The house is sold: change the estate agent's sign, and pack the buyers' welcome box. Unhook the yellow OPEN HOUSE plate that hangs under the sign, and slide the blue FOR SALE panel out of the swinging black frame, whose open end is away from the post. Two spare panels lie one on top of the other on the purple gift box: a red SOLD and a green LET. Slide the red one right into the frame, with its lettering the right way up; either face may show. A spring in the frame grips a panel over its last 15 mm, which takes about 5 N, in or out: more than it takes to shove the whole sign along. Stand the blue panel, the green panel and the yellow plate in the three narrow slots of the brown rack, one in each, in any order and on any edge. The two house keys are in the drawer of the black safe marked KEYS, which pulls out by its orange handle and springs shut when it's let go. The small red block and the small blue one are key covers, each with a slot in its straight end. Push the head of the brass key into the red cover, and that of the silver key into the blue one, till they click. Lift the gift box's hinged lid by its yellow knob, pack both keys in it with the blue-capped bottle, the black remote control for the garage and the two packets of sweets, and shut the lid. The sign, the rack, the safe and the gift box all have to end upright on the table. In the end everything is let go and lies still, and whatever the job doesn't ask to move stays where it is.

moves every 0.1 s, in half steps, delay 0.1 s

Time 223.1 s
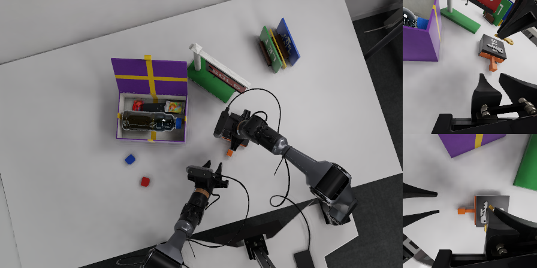C583 R519847292481598507537500593009 L503852265533564570593467486035

L429486478478464481513
L427488477478462483513
L426490477479462486506
L425492479479460486500
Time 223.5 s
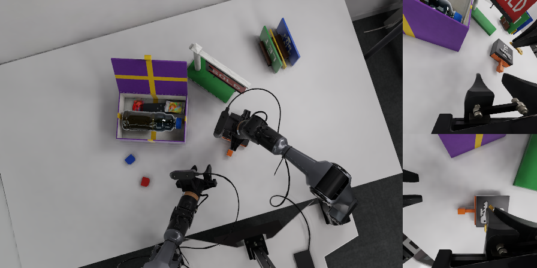C583 R519847292481598507537500593009 L493850262526568568591459507047

L427496479481460486500
L429496480480460488500
L433498479480460488500
L435498481480458488500
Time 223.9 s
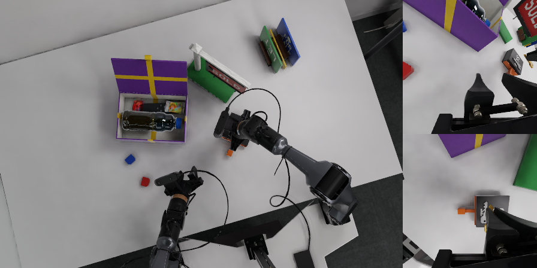C583 R519847292481598507537500593009 L479850258513576564582456535048

L437496486480458488500
L439494489482458491500
L441496489481460493500
L443498490481460493500
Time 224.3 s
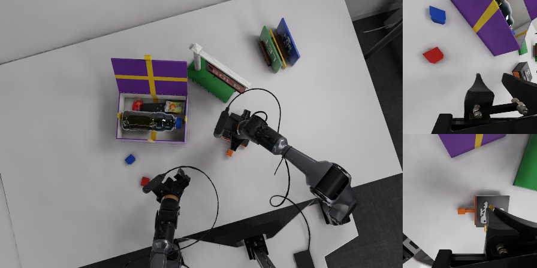C583 R519847292481598507537500593009 L468851255503582557568457559048

L443500488479460494500
L445502489476460495500
L448508487473462499500
L448512485472462503500
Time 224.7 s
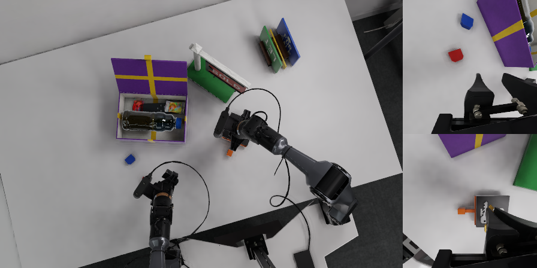C583 R519847292481598507537500593009 L460851253495588548554462575048

L450516486471464506500
L454516487472466511500
L467510491479476509500
L473510492482480512500
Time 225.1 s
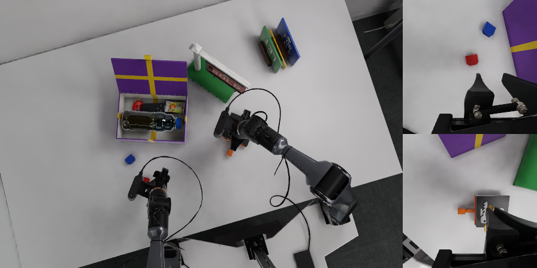C583 R519847292481598507537500593009 L452854251483594530536478590048

L477510492482482513500
L479512492482482513500
L483508495487486511500
L487506496488490511500
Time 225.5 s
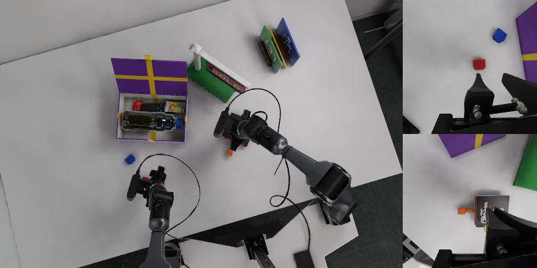C583 R519847292481598507537500593009 L449856249475595520530488595048

L487508496488492513500
L487508496485490515500
L485508496485490517500
L488506497488492513500
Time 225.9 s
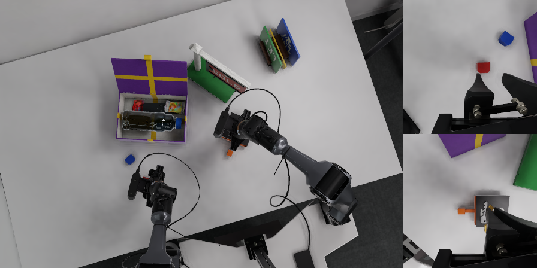C583 R519847292481598507537500593009 L447858249468594513526496597048

L492502498493494509500
L496498499
L498496499
L498496501
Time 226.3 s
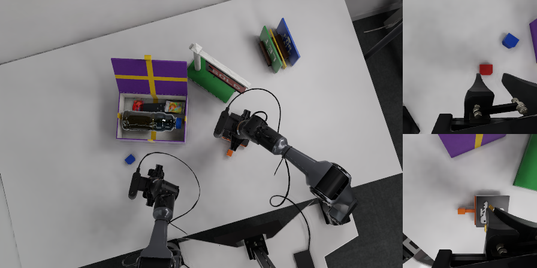C583 R519847292481598507537500593009 L446858248465593510524499597048

hold
hold
hold
hold
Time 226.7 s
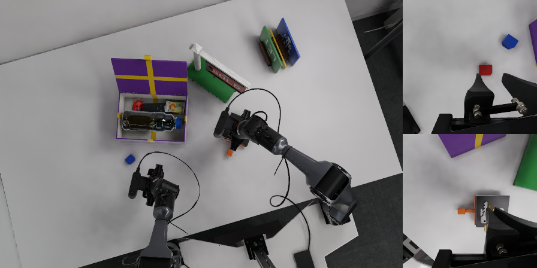C583 R519847292481598507537500593009 L446858248464593509523499597048

hold
hold
L496512499
L490520499
L488526499
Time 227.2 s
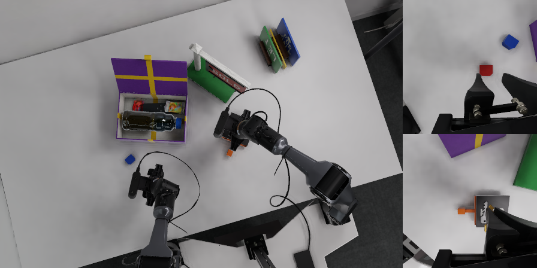C583 R519847292481598507537500593009 L445858248463593509523500597048

L492524500500500500500
L494522498
L494520498
L494522498
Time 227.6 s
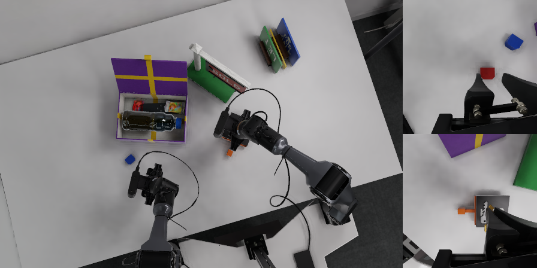C583 R519847292481598507537500593009 L444862249462592508524501597048

L494522498
L494522498
L496516499501500498492
L499512498501500498492
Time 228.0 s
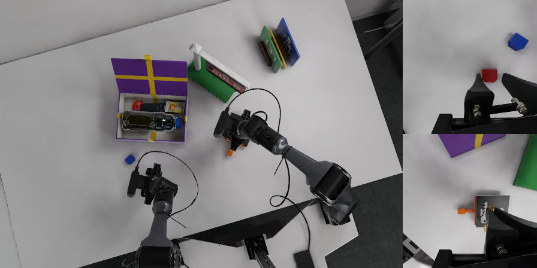C583 R519847292481598507537500593009 L443864249462592508524501597044

L499508498
L501506496
L501506496
L501506496
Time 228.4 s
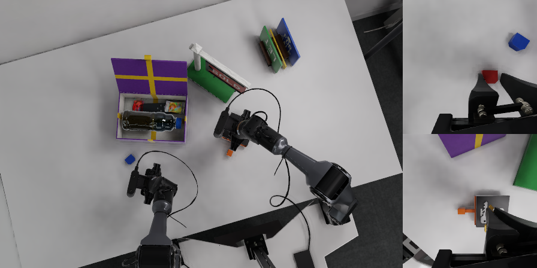C583 R519847292481598507537500593009 L443864249462592508524501597040

L501504496501500498479
L501502498501500498479
L500500500501500498488
L500500500501500498489
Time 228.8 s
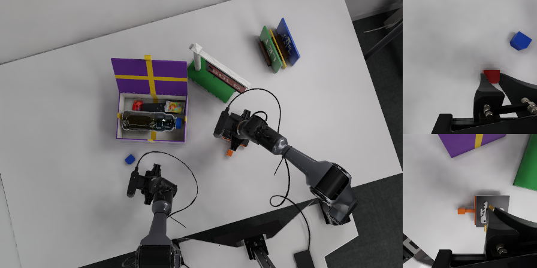C583 R519847292481598507537500593009 L443865249463592508523501597031

L501500498500500500489
hold
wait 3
R488484490504510509491 L511470499501504496490
R477466479505520520491 L519440499504506495490
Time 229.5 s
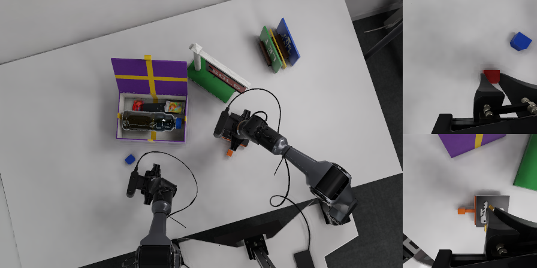C583 R520847292481598507537500593009 L443864249463593509524500597031

R468452474506526529491 L537426500507514490490
R462440473509526534491 L553424505511518484490
R469450479507520527491 L548442507510518486490
R469448477506522529491 L554444507513520485490
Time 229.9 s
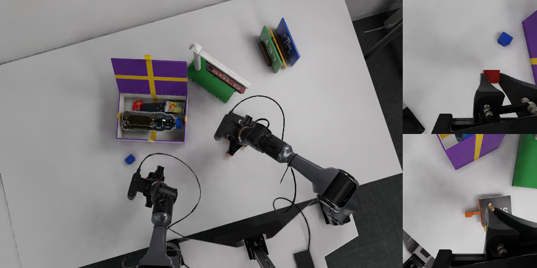C583 R516841288470594514549503587009 L450854248471594517532493595031

R470444475505524533491 L561438505516524482490
R469438470504526538491 L569430505517526478490
R469434468505526541491 L574426504517528478490
R471432469503526540491 L576426503517530478490
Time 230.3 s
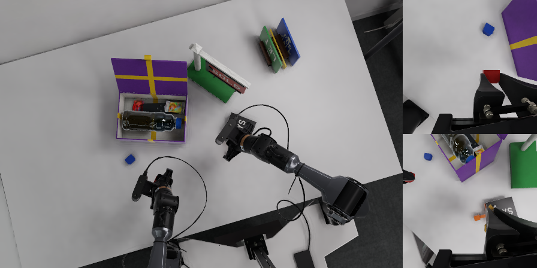C583 R512834283457588520559511580009 L459845249484595528543481588031

R475432470503526542491 L575426500519530476490
R479432473503524542491 L573426498519530476490
R480430474500522544491 L574426496519530476490
R484428475500520546491 L574424496519530476490
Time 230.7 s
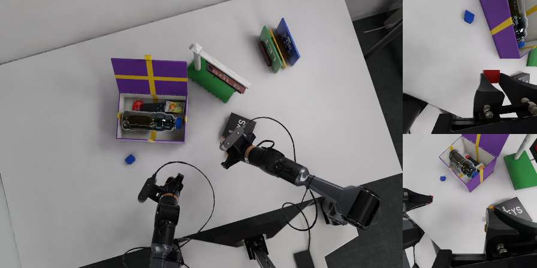C583 R510826278443578527567525570009 L471835248502592538553467578031

R487428473500518546491 L574422494520532474490
R489428474498516545491 L573422492520532474490
R491426474495516546491 L574422490522532475490
R494426476495514546491 L574422490521532477490
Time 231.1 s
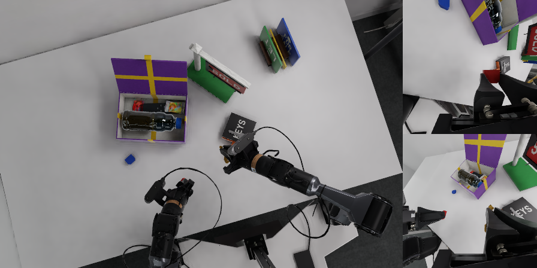C583 R509817274431565532567542561009 L482824247521586546559451565031

R496424476495512548491 L572420487521532477490
R499424475493510548491 L572418487522532475490
R501422475492508550491 L571416483522532475490
R505422474492504550491 L571416483524534476490
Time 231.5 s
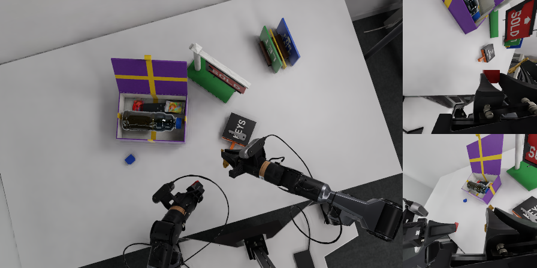C583 R510807271420549535560560552009 L492814245539577550561438549031

R508422473490504549491 L570414480524534476490
R512422474491502547491 L569414478524534476490
R513422475488500549491 L569412476524534476490
R517422476486498548491 L567412475524534476490
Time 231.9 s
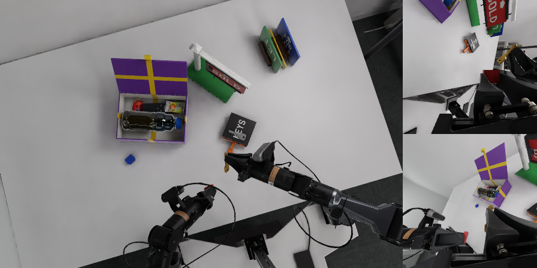C583 R512798268412531535546576547009 L502802243557566550559425531031

R520422473486496548491 L565412475524532476490
R524422474486494548491 L564412472524532476490
R528422475489494547491 L562412472524532476490
R532424476487494546491 L560410471526532474490
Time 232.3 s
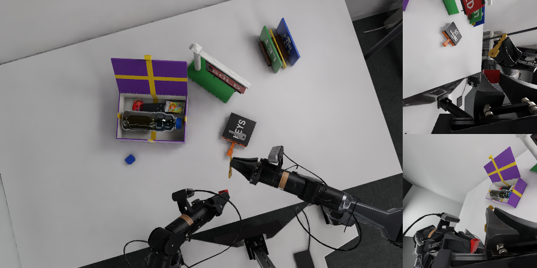C583 R516788264406513533525589538009 L512791240572552546552416514031

R534424474487492546491 L561410469524534474490
R537424473487492546491 L561412469524534474490
R539422474487490546491 L559410467524534474490
R543422473487490546491 L557414468524532476490
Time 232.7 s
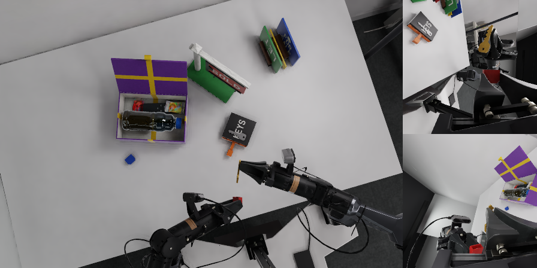C583 R521779261405494530503595530009 L521779235585535539541409494031

R547424474487488546491 L555416468524532476490
R540436476492490537491 L538438484516522482490
R531450480496492530491 L523458500510512488490
R521460483498492520491 L512474508506508493490
